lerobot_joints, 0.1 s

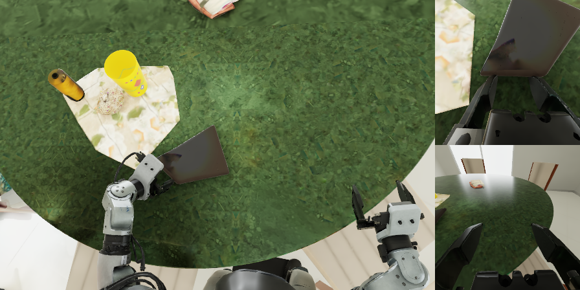R joints -27 -8 -32 -50 -24 72 67, 308 -204 160, 93 27 -26, 27 -96 -2, 82. L joints -13 58 15 1 -15 45 -56, 280 293 18, 54 -34 -77, -53 -85 1, 52. Camera 145 24 866, 27 16 -95, 19 -97 -11
{"right_j1.pos": -27.1, "right_j2.pos": -7.6, "right_j3.pos": -31.8, "right_j4.pos": -49.7, "right_j5.pos": -24.2, "right_j6.pos": 72.0, "right_j7.pos": 66.9, "right_grip.pos": 100, "left_j1.pos": -12.8, "left_j2.pos": 58.2, "left_j3.pos": 14.6, "left_j4.pos": 0.7, "left_j5.pos": -15.4, "left_j6.pos": 45.1, "left_j7.pos": -56.1, "left_grip.pos": 63}

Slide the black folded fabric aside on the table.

{"right_j1.pos": -27.1, "right_j2.pos": -7.6, "right_j3.pos": -31.8, "right_j4.pos": -49.7, "right_j5.pos": -24.2, "right_j6.pos": 72.0, "right_j7.pos": 66.9, "right_grip.pos": 100, "left_j1.pos": -16.7, "left_j2.pos": 57.7, "left_j3.pos": 10.6, "left_j4.pos": 1.4, "left_j5.pos": -14.8, "left_j6.pos": 46.4, "left_j7.pos": -55.8, "left_grip.pos": 62}
